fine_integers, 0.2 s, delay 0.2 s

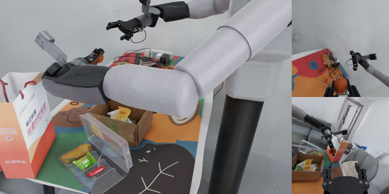R 506 -78 311, 34 94 -8, 88 -28 38, 70. L 517 74 259, 10 -98 -15, -58 -18 80, 36. Camera 117 814 570, 25 -83 -50, -96 -28 0
50623,-7806,31094,-13693,-14302,-16656,6974,51677,7379,25938,16902,-4660,5387,3584

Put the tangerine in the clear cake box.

50638,-7833,31102,-13686,-14311,-16653,7020,46850,26600,18788,21355,-8898,6880,2856
